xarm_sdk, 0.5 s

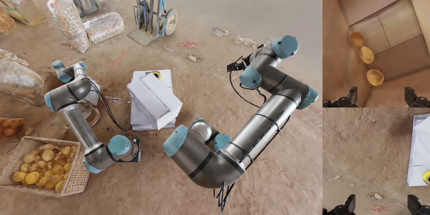R 375 -374 717, 47 0 -88, 1 100 1, 87. L 600 870 224, -10 -7 -99, 90 -44 -5, 82. Camera -157 46 1299, 45 1 -89, 0 -100 -2
right.set_servo_cartesian([375.0, -373.9, 716.7, 179.7, 28.2, 179.3])
right.set_gripper_position(846)
left.set_servo_cartesian([600.0, 870.0, 224.3, -176.8, 6.2, 64.1])
left.set_gripper_position(791)

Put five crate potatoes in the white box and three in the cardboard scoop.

right.set_gripper_position(847)
left.set_servo_cartesian([527.5, 900.9, 337.8, -177.0, 6.1, 64.0])
left.set_gripper_position(850)
